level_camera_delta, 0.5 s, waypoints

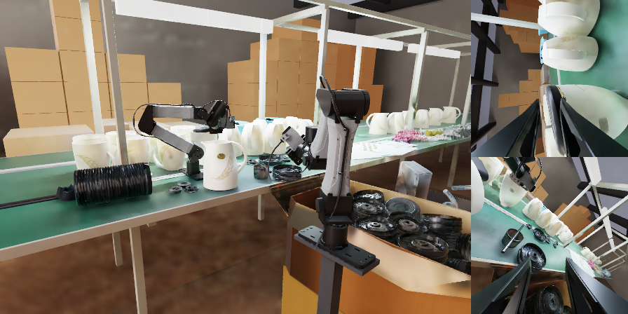R 230 227 1096, -19 1 98, 70 -70 14, 52. L -99 196 1513, 5 22 97, 8 97 -22, 32. Camera 418, 0 24 97, 100 0 0

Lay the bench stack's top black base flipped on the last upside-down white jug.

R500500500500500500501 L511502532500490499499
